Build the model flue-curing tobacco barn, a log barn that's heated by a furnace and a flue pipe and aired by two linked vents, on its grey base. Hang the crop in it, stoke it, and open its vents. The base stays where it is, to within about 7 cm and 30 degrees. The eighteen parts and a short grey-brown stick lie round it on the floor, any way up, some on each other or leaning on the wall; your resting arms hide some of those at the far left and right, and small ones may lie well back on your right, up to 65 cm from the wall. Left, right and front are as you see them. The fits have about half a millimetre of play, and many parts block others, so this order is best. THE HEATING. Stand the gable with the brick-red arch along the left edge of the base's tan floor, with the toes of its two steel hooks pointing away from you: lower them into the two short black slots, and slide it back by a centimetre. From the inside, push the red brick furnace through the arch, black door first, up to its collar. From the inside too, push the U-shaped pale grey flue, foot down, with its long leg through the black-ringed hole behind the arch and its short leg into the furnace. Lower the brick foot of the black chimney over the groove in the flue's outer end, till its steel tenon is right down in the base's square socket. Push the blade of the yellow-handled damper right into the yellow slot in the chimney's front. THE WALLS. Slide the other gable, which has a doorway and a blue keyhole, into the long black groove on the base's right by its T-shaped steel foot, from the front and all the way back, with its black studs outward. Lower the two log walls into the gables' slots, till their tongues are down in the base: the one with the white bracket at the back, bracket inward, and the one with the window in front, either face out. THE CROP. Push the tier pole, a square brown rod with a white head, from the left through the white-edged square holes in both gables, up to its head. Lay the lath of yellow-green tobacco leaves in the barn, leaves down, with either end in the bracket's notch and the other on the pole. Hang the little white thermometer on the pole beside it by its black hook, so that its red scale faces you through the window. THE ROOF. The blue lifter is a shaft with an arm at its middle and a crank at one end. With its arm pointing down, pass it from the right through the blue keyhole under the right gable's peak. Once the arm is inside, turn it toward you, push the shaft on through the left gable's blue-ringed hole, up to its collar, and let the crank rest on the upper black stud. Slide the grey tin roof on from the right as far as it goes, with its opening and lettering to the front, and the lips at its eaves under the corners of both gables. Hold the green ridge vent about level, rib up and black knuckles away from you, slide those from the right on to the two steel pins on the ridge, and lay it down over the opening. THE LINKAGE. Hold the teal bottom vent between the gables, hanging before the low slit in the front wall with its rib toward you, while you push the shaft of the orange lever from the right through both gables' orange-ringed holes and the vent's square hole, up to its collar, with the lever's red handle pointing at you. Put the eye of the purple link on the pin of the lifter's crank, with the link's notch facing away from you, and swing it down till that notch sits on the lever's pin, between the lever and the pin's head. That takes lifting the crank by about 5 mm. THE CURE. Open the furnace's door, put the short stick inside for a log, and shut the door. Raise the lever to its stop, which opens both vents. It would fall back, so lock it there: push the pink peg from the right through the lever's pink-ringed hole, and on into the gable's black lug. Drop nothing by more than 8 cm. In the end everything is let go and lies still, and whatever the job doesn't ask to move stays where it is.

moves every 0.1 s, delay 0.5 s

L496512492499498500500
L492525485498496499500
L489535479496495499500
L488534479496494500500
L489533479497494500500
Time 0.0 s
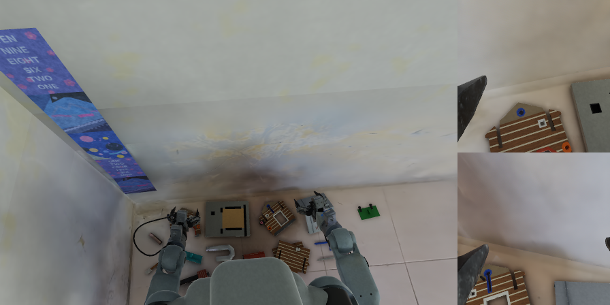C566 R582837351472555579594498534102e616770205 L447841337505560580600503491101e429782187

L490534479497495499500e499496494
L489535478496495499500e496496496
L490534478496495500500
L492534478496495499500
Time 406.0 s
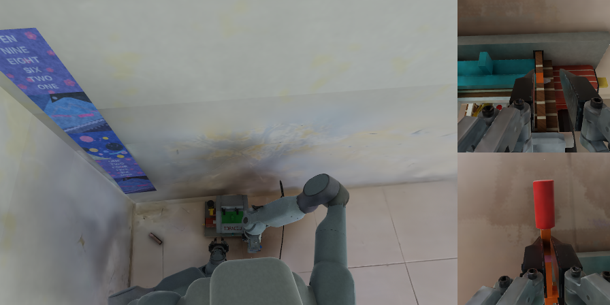C566 R523882302499600490400499498008e581739321 L484879306498584555400499498022e408784231

R500502500504499501493e503508496
Re505505497
hold
hold
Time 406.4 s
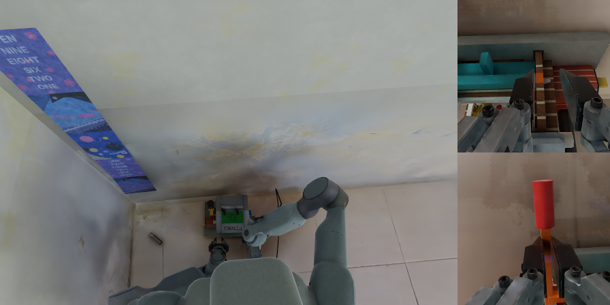C566 R523884302499600506400499499008e581743320 L484879306498584555400499498022e408784231

hold
R500500501501500500515
R500500501501500500515
R500500500500500500512
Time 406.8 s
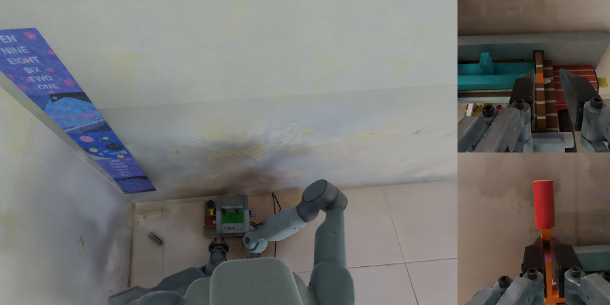C566 R523885302498600509400499499008e581745319 L484879306498584555400499498022e408784231

R504501497
R504501498
R504501498
R504501499
R503501499
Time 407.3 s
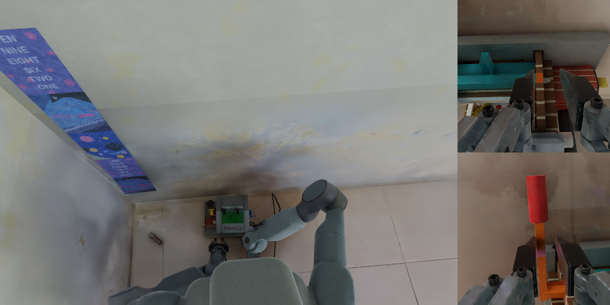C566 R522885303497599511400498498021e581745319 L484879306498584555400499498022e408784231

R502501499
hold
hold
hold
hold
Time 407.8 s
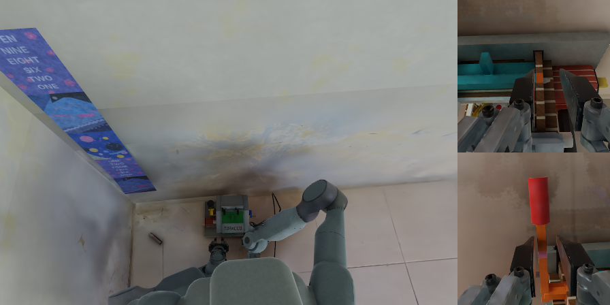C566 R522885303498599510400498498021e582745319 L484879306498584555400499498022e408784231

R500488499
R500476498
R506473495499501501514
R512475491499502501514
R523486488499504500510
R528496484499504501500e531499489
R532501484499505501500e534502485
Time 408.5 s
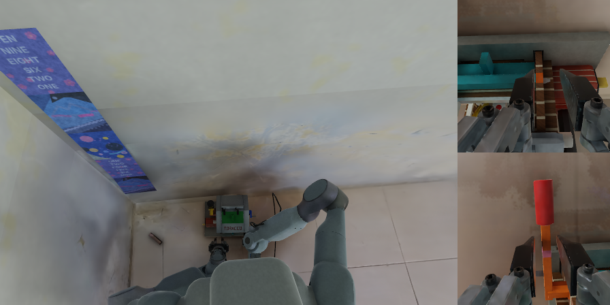C566 R524881302499599510400499499021e584743319 L484879306498584555400499498022e408784231

R519501487499503500500
R518500488499502500500
R524500487499504501500
R534501484499505500500e534499481
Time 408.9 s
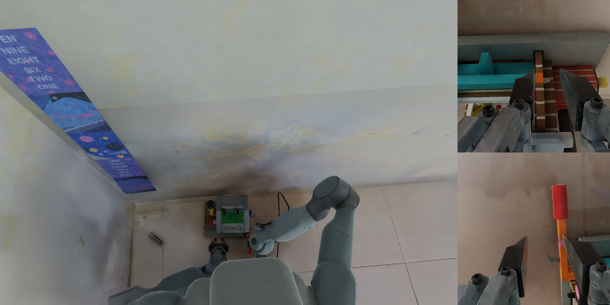C566 R532875298499600509400498503035e591738318 L484879306498584555400499498022e408784231

R519500490e524502485
R518500487499503501500
R522500489500504502500
R533502483499505500500
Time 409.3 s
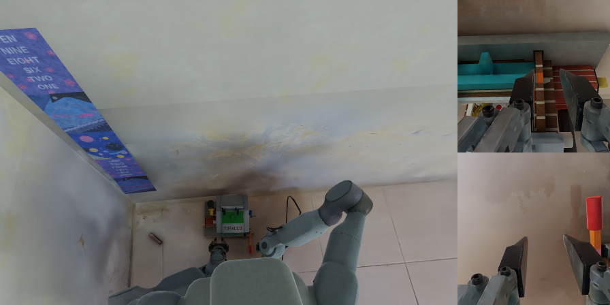C566 R542875293499600508400498509035e601738313 L484879306498584555400499498022e408784231

R519501489499503500500
R518500489499503501500e521498482
R524500488499504501500e528495476
R533501483499505500500
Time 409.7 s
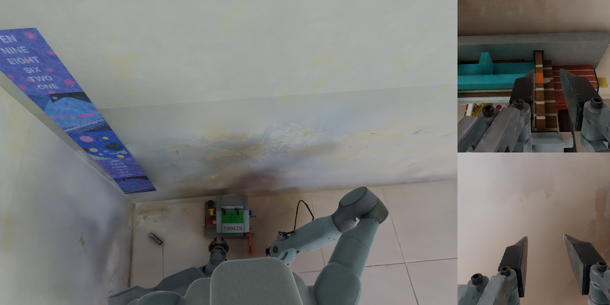C566 R553876288499600508401498515035e611737307 L484879306498584555400499498022e408784231

R517500491
R519501488499503500500
R523501487499505501500
R533502482499506500500e526491470
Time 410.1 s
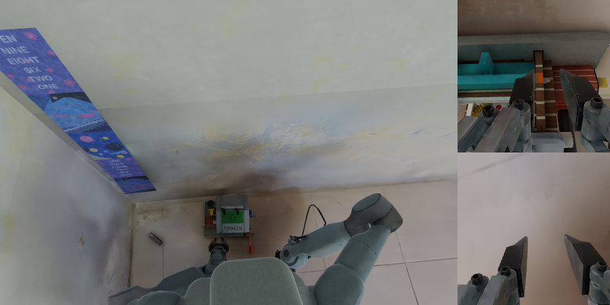C566 R564876283500600506402498520035e620735301 L484879306498584555400499498022e408784231

R519501489499503501500e517495478
R516502487499504501500
R520503485500506501500
R530505477499507500500
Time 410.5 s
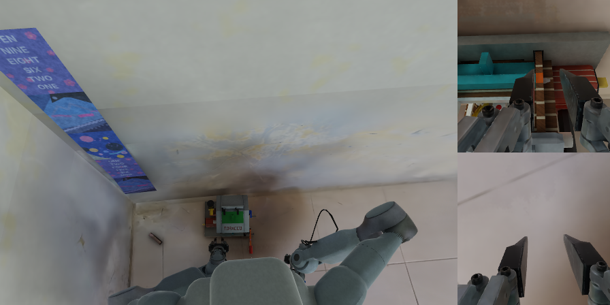C566 R573877278500600505403498526035e628733293 L484879306498584555400499498022e408784231

R518503486499504500500
R516504485499504500500
R517505479499507501500e511500479
R525507471498509500500e512499475
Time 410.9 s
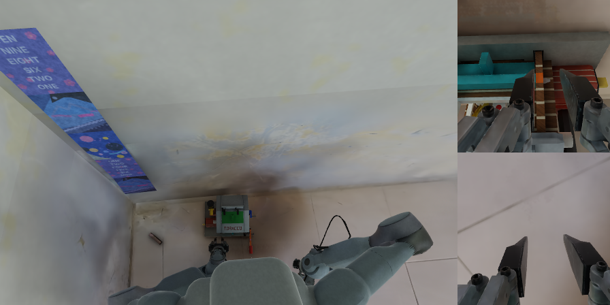C566 R582877271499600504405497532035e634730284 L484879306498584555400499498022e408784231

R513504484500505500500
R512504485500505500500
R514506479499507501500
R521507473499508500500
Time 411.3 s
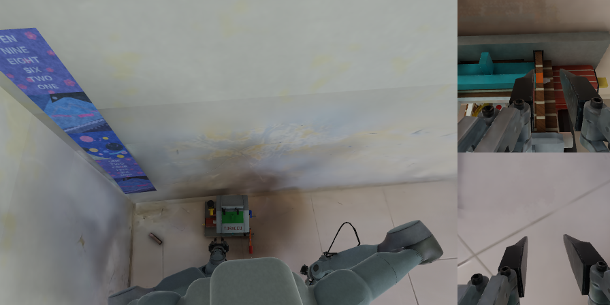C566 R590879263499600502408498540035e638729278 L484879306498584555400499498022e408784231

R514505483500505500500
R511504485499504500500
R509504488499504500500e504500488
R510503488500503500500e504500487
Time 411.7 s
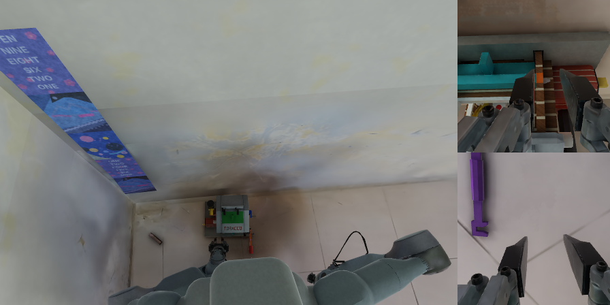C566 R596881254498600501413498549035e641729272 L484879306498584555400499498022e408784231

R507503491500503500500
R506502493
R504502497501502500500
R504502497
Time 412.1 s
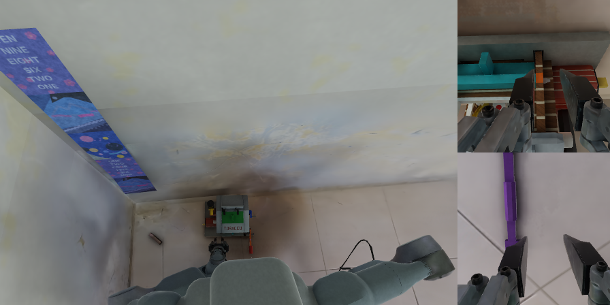C566 R601883246498600499416499555035e642729268 L484879306498584555400499498022e408784231

R504502496500502501500
R504502497
R504502497500502500500
hold
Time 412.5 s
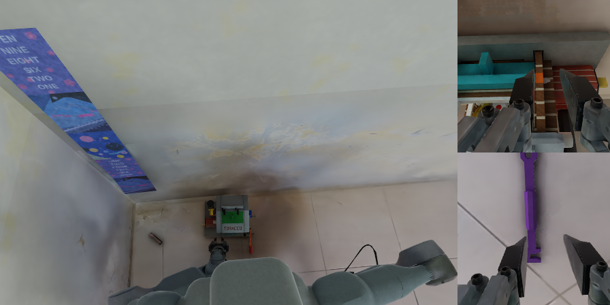C566 R604884243499600499418499558035e643729265 L484879306498584555400499498022e408784231

R500500502e502499495
R499500504e502499495
R499500503
R499500502
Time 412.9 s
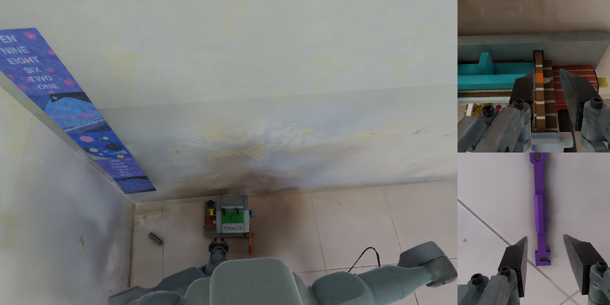C566 R606885240498600498420500560035e644729264 L484879306498584555400499498022e408784231

R499500502
R499500502
R499500502
R499500502
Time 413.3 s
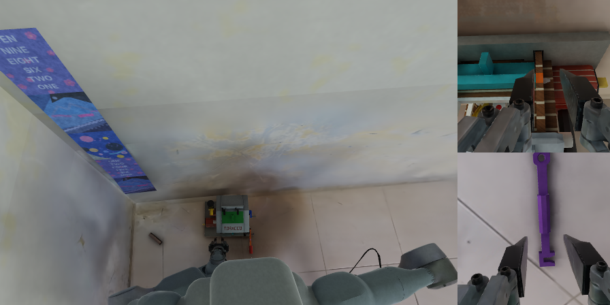C566 R606885240498600499420500560035e644729263 L484879306498584555400499498022e408784231

hold
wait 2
R499509500
R499516500
R501514500
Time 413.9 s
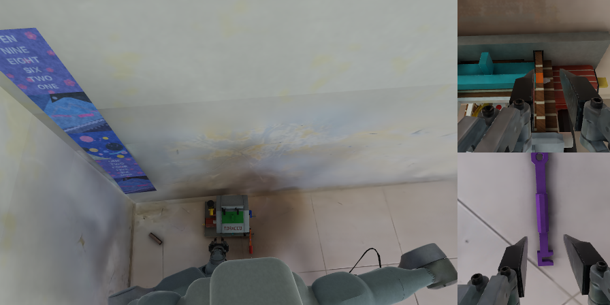C566 R606885240498600499420499560035e643730264 L484879306498584555400499498022e408784231

R503511499
R502511499
R501510500
R501506500
R501505500
R501506500e500505495
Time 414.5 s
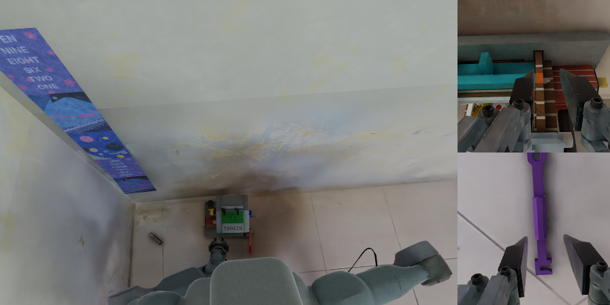C566 R605890240498600499420499560035e642734266 L484879306498584555400499498022e408784231

R501508500e500506495
R502508499
R502505499500500499465
R501502500500500500465
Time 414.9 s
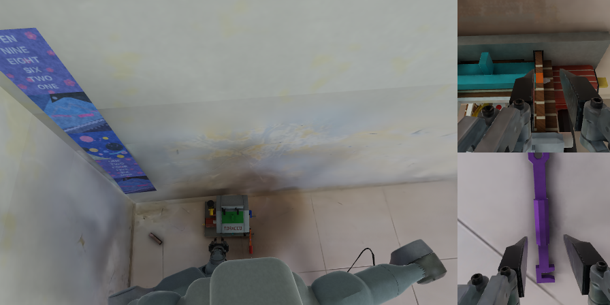C566 R605893240498600499420499560035e641737266 L484879306498584555400499498022e408784231

R501501499500500500476
R501500499500500500489
R501500499500500500489
R501500500500500500489
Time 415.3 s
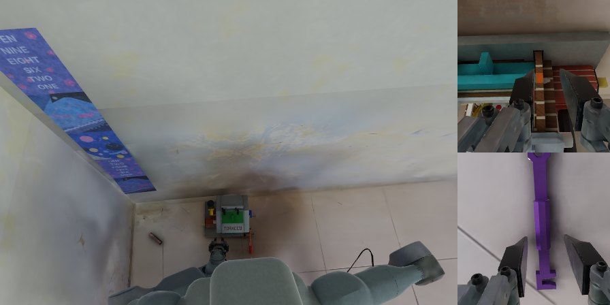C566 R605895241498600499420499560024e640739266 L484879306498584555400499498022e408784231

R501500500
R501500499
R501500500
R501500500
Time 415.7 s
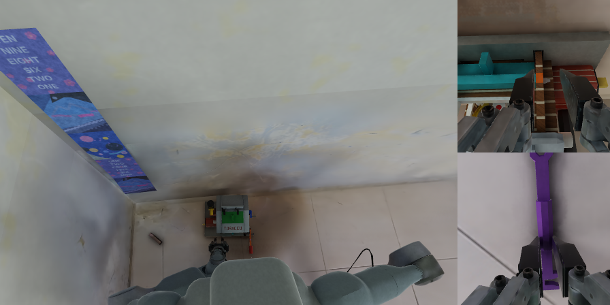C566 R606895241498600499420499560012e640739266 L484879306498584555400499498022e408784232

hold
R500500500
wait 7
L504500501500500499500e500500502
L515498502499502496500e500500509
L531495503498505492500e499499518
L545490504498508488500e498497527
L555486503497510486500e497495534
L560481499496512484500e497492541
L563476495495513483500e496487547
L560474488494514483500e496482551
L554471482493515483500e496477554
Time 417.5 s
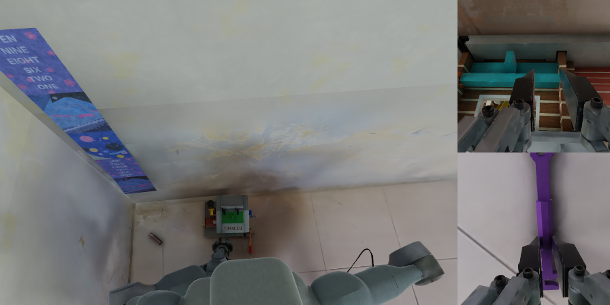C566 R606895241498600499420499560012e640739266 L496878306511585551401511503022e407783239

L543471477492514485500e495471554
L530471476491513487500e496465554
L518473475489511489500e496459552
L506474479489509491500e496454549
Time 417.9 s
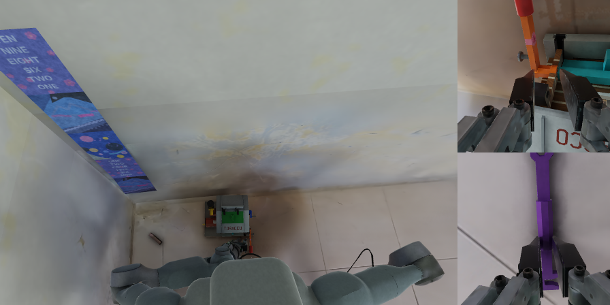C566 R606895241498600499420499560012e640739266 L522869302540583539408536518022e406778256

L495477484489506493500e497450544
L486479490489503495500e497447539
L478481498491500498500e498446533
L474482506492497499500e498446527
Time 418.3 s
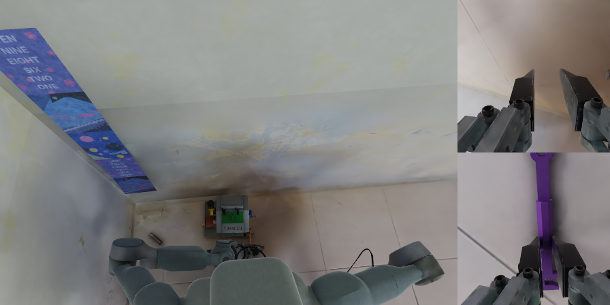C566 R606895241498600499420499560012e640739266 L536857290563576517423558524022e405765277

L472483511493495499500e499447522
L470486517495493500500e499450516
L471487520496492501500e499455511
L474488521497493501500e500461507
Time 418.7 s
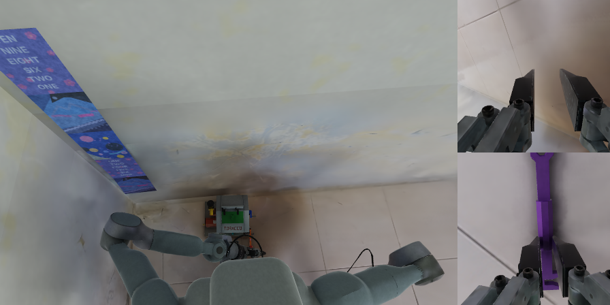C566 R606895241498600499420499560012e640739266 L533848285570572501429569516022e404745292

L478489520498494501500e500468505
L483492516499495501500e500476502
L490495509500497500500e500486501
L495499503e500495500
